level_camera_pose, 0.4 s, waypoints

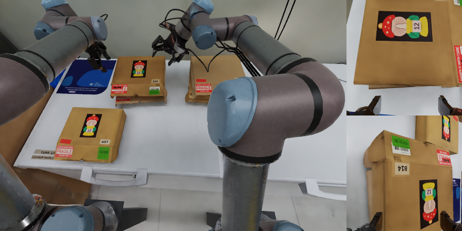R -74 542 630, -59 81 0, -81 -59 1, 88. L -353 572 630, 26 97 0, 0 0 -100, 88. Camera 750, -2 87 50, 100 2 0
R482636408441581500419441501088 L412643407526597500500500400088

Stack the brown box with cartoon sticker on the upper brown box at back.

R482642408441581501419441500088 L412648407526597500500500400088
